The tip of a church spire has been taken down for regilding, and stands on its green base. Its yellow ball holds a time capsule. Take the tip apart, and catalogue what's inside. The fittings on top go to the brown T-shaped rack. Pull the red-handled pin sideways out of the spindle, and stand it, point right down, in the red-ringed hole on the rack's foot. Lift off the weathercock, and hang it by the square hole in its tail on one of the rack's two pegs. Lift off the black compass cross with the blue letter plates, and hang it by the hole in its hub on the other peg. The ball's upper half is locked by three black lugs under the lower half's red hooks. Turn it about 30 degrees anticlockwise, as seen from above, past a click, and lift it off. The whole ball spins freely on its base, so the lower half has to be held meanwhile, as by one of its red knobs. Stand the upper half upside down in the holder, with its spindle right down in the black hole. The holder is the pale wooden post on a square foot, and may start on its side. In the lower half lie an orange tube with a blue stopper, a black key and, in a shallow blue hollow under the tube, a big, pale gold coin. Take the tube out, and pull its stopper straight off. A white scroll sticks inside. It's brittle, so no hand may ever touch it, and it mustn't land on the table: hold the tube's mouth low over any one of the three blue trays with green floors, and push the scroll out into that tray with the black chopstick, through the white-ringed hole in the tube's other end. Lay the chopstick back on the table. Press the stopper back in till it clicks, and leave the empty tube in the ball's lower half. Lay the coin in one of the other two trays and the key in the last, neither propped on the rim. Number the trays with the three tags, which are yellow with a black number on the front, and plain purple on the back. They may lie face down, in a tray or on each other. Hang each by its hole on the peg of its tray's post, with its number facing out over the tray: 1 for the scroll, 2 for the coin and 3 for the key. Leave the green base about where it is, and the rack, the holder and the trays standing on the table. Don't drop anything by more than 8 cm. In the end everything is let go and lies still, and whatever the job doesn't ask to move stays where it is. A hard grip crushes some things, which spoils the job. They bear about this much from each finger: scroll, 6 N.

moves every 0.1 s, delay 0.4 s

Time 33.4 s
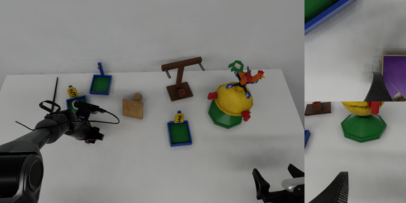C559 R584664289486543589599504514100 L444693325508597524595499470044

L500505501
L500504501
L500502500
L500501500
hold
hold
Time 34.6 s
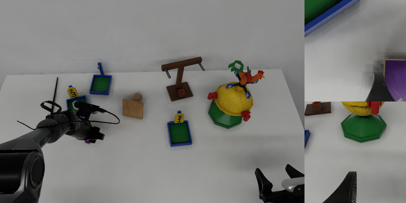C559 R584664289485543589599504514075 L444695326509597524596499471041

L500500500500500500494
L500500500500500500494
L500500500500500500495
L500500500500500500495
R495493501497499504500 L500495500500500500507
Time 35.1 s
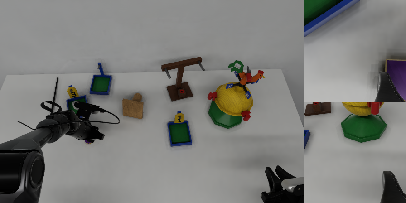C559 R584664289485543589599504514023 L444695326509597524596499471032

R490486503493497507500 L499490500501500500500
R477471511486496514500 L505483499502497498500
R466461519480495519500 L511476499504494495500
R461464524478496519500 L526477496501486489500
R463475522483498514500 L524485495499489490500
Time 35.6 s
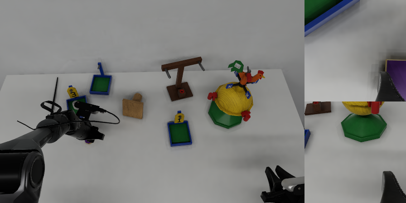C559 R584663289485544588599505515023 L444695326509597524596499471031

R456480527481500512500 L532489493496485486500
R445484532480501510500 L542490491492479481500
R434486536479502510500 L554490490488473476500
R427498531480502507500 L561488489484471473500
R425507526481502505500 L564486490483471473500
